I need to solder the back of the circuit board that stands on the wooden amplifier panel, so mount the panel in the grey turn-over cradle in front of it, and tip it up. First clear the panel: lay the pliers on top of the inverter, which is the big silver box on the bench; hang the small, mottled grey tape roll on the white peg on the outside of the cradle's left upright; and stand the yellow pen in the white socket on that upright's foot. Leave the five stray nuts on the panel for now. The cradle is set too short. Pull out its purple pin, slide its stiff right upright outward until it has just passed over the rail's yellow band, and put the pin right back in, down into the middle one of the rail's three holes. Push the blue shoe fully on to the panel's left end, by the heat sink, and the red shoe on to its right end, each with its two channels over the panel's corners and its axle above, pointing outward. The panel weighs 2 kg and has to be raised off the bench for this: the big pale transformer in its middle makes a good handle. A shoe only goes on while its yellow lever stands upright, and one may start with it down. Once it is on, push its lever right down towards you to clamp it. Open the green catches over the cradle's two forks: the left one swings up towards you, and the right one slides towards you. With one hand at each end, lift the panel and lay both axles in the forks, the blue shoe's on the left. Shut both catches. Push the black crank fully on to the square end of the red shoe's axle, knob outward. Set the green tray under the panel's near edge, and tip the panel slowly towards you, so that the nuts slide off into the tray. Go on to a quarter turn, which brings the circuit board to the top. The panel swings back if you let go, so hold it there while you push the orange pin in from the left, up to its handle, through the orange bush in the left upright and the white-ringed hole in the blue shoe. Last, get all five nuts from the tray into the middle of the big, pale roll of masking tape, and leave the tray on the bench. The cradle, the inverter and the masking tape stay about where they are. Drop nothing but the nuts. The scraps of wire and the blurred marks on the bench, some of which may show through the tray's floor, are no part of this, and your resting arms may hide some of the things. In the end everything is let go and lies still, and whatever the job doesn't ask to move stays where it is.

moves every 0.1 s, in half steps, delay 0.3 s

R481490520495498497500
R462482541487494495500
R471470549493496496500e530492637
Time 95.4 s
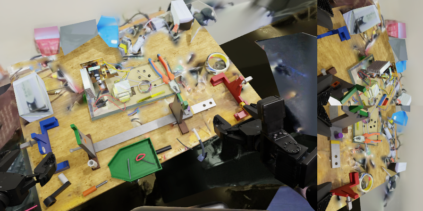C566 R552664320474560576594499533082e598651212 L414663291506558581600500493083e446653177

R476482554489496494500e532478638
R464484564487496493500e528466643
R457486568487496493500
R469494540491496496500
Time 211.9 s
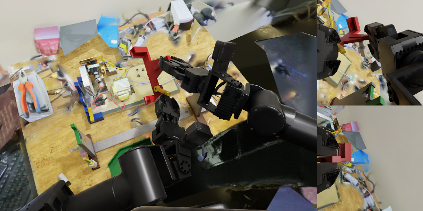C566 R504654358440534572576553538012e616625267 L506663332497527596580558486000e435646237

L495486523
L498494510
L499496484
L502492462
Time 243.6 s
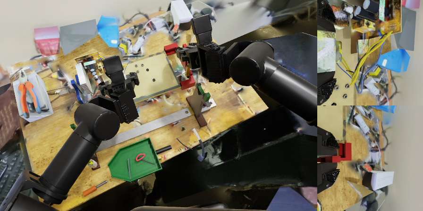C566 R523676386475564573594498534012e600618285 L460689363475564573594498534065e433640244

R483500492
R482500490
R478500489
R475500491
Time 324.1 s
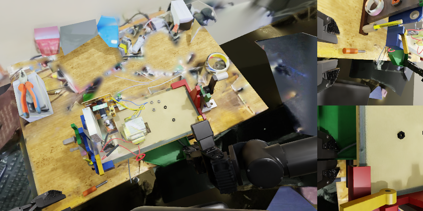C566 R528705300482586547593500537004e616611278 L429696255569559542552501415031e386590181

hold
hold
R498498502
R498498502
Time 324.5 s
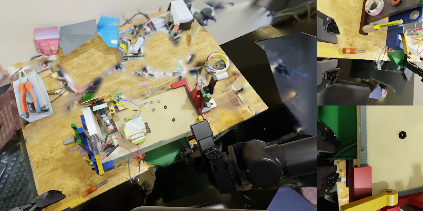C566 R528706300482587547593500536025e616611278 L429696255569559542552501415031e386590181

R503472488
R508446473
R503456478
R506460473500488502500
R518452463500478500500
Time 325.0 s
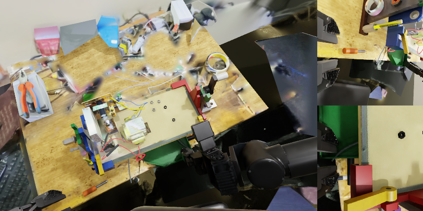C566 R529703298483587547593499536025e617610277 L429696255569559542552501415031e386590181

R513458466500482502500
R514464472502476502505
R520462474502466500505
R525454487502462498506
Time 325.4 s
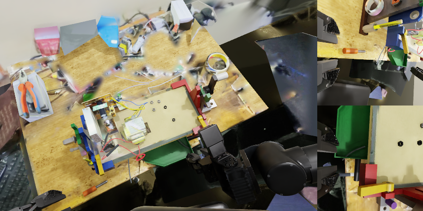C566 R532694292479587545590499544025e624603273 L429696255569559542552501415031e386590181

R520448500504462501500
R520442521508464502505
R520440529508464502500
R518436541510464502505
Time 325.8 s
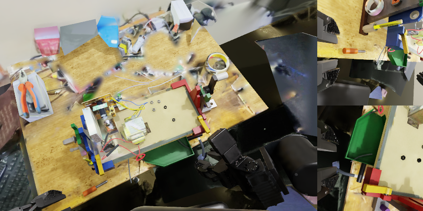C566 R536687287468587538576499565031e633594265 L429696255569559542552501415031e386590181

R518436547512466503500
R513458536508480502500
R510462537508482502500
R513454544507472504500
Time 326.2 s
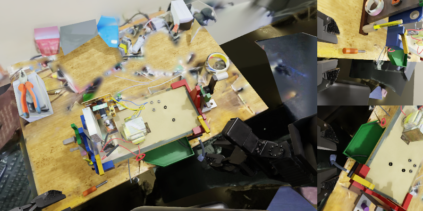C566 R541675292458585532556497583035e639586254 L429696255569559542552501415031e386590181

R515460544508480502500
R515462546508482502505
R512456548507474504505
R514460548509480504500
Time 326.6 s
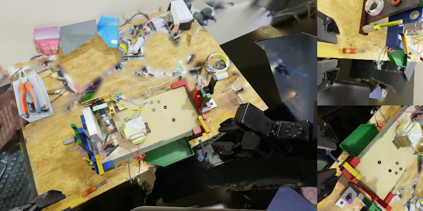C566 R543667300451583528541494591037e641584248 L429696255569559542552501415031e386590181

R512464548509480504500
R513462552509474504500
R512466550507482504500
R513470552509480506505
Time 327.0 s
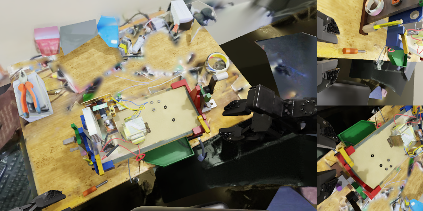C566 R545660308445580523525490596041e642583246 L429696255569559542552501415031e386590181

R512466558511472506505
R515478546507482504500
R512480548509480504500
R511476554513472507500
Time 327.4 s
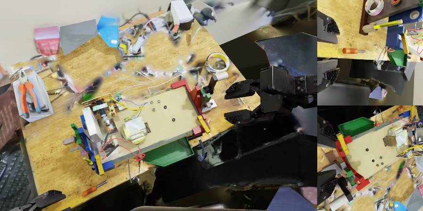C566 R547653318438577518508484598043e642583246 L429696255569559542552501415031e386590181

R513486542509484504500
R515494536507484504500
R509494535509476506500
R512498537509482506500
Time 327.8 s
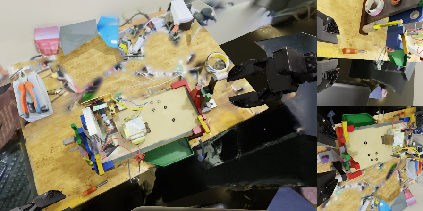C566 R549647328433573513492476597046e640583251 L429696255569559542552501415031e386590181

R514504530509484506500
R511508523509484504500
R512510521507488504500
R509506516505488503500
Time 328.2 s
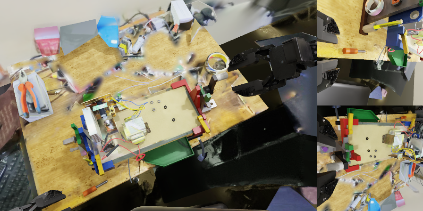C566 R551646335428569508480468593046e638584256 L429696255569559542552501415031e386590181

R508506510502492500500e493516513
R506508510504494501500e494518511
R504506509505492503500
R504506509505490503500
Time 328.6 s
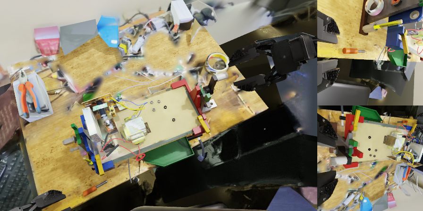C566 R552647339425566505473463589046e636585261 L429696255569559542552501415031e386590181

R506506511505490503500
R506506510503494503500
R505506503
R502504498
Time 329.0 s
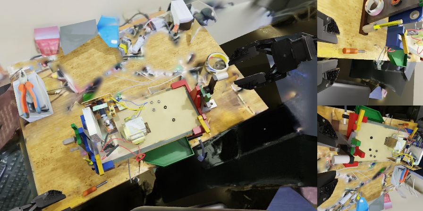C566 R552647341423564502468459585046e634588263 L429696255569559542552501415031e386590181

hold
hold
R484514497
R468526497
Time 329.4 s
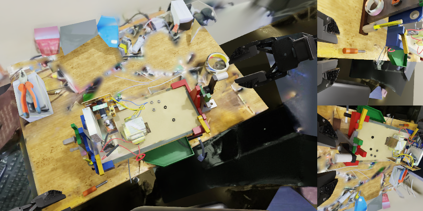C566 R553648342423563502468458585046e633588265 L429696255569559542552501415031e386590181

R458532495
R462530496
R476518497
R493506496500498498460
R500500500500500498460
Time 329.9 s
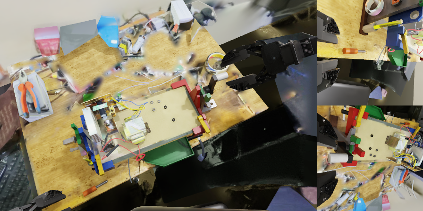C566 R547652342423563502467457584046e632590267 L429696255569559542552501415031e386590181

R498498500500500500463
R498498500500500500482
R500498500500500500482
R500498500500500500482
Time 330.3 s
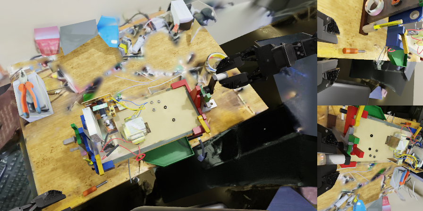C566 R545654342423564502467458584020e631590268 L429696255569559542552501415031e386590181

R501500494
R502502490
R505502487
R505502487
R505504487
R505504487
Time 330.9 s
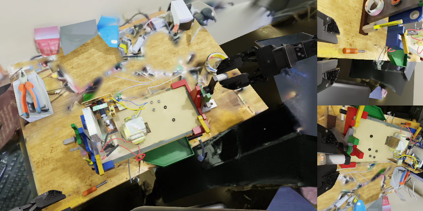C566 R546654341423564502467458584020e632590267 L429696255569559542552501415031e386590181

R505504485
R505506485
R505506485
R505508485
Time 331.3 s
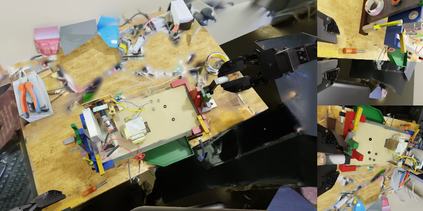C566 R546655338423564502467458584020e633590266 L429696255569559542552501415031e386590181

R505508485
R505510485
R505510485
R506512483
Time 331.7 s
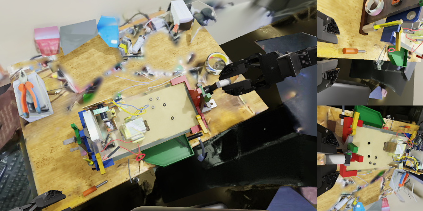C566 R547655336423564502467457584020e634589264 L429696255569559542552501415031e386590181

R503510486
R502508490
R501506494
R501506494
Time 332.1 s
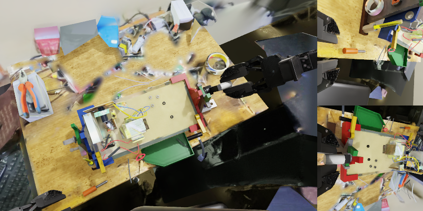C566 R548656335423563503468457584020e635589262 L429696255569559542552501415031e386590181

R501506494
R501506494
R501506494
R501506494
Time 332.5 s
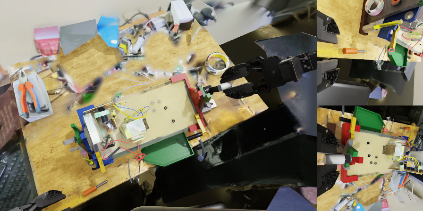C566 R548656334423563503468457584020e635589262 L429696255569559542552501415031e386590181

R501506494
R502506492
R502508492
R501508494
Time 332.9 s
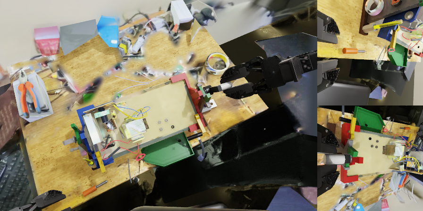C566 R548656334423564502467457584020e635589262 L429696255569559542552501415031e386590181

R501506494
R502508492
R502508492
R502508492
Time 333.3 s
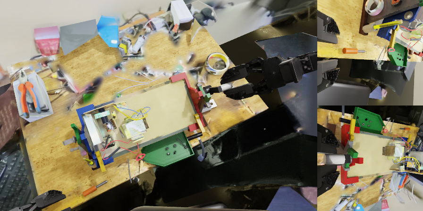C566 R548656334423564502467457584020e635589262 L429696255569559542552501415031e386590181

R502508492
R502508492
R502508492
R502508492
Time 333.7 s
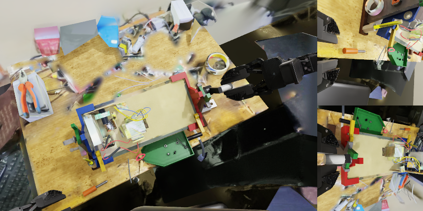C566 R549657333423564502467457584020e635589261 L429696255569559542552501415031e386590181

R502508492
R502508492
R502508492
R502508492
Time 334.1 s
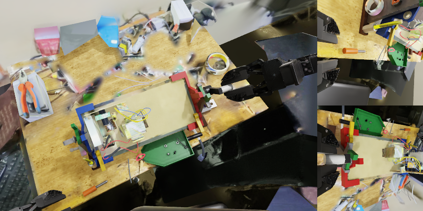C566 R549657333423564502467457584020e636589261 L429696255569559542552501415031e386590181

R502508492
R502508492
R502510492
R502510492
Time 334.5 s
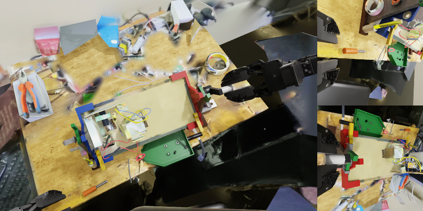C566 R549657332423564502467457584020e636589261 L429696255569559542552501415031e386590181

R502510492
R502510492
R502510492
R502510490
